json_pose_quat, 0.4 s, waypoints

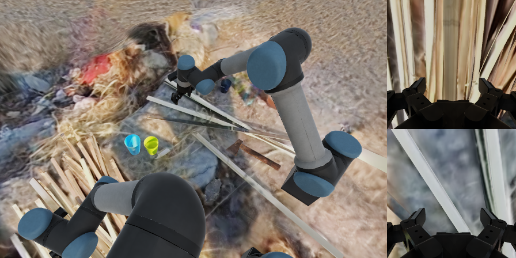R 738 -224 193, 19 -8 -98, -19 -98 4, 85. L 561 554 167, -2 0 -100, 1 -100 0, 85. Camera 157 405 1042, 38 -47 -80, -78 -63 0
{"right": {"position": [0.738, -0.224, 0.193], "rotation": [0.031, 0.990, -0.093, 0.100], "gripper": 0.085}, "left": {"position": [0.561, 0.554, 0.167], "rotation": [0.000, 1.000, 0.003, -0.012], "gripper": 0.085}}

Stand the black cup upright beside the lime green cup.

{"right": {"position": [0.710, -0.419, 0.179], "rotation": [0.043, 0.958, -0.257, 0.119]}}
